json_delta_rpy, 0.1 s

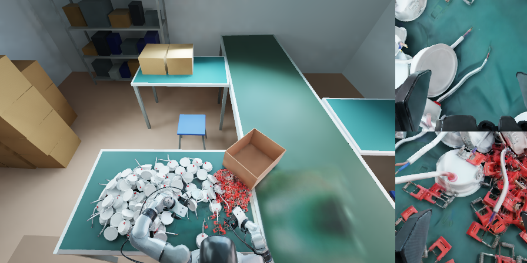R 245 -94 59, 59 57 -57, 69 -72 -2, 76. L 238 152 91, -5 -52 -85, -86 46 -23, 75. Camera -41 54 1085, 65 4 -76, 4 -100 -1

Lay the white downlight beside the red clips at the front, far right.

{"left": {"position": {"x": 0.7, "y": 0.2, "z": 0.8}, "rotation": {"roll": 0.1, "pitch": -0.2, "yaw": 0.0}, "grip": 0.94}}
